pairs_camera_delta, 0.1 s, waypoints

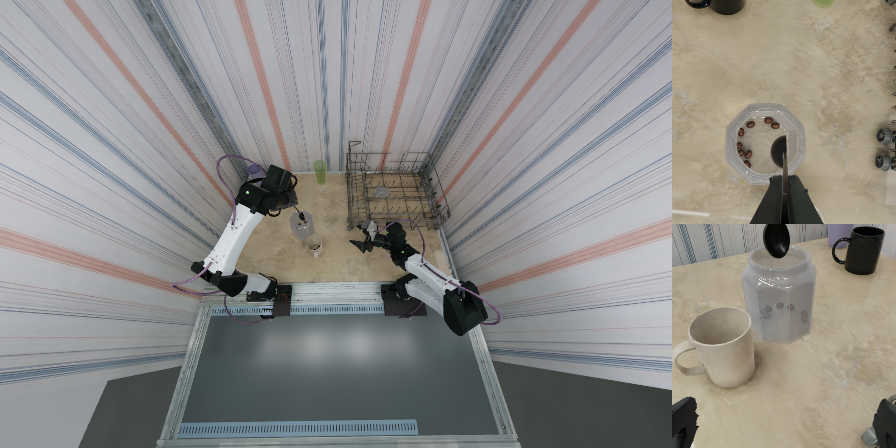R 87 45 866, -87 -22 45, 43 -78 45, 80. L -187 -98 768, 5 -14 99, 97 -24 -8, 3. Camera 954, -1 -49 -87

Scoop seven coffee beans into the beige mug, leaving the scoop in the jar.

R: position x=+0 y=+0 z=+1 rotation rx=-0.2 ry=+0.2 rz=+0.0 grip=-1 | L: position x=-8 y=-6 z=+3 rotation rx=+1.3 ry=-6.4 rz=-9.8 grip=-3
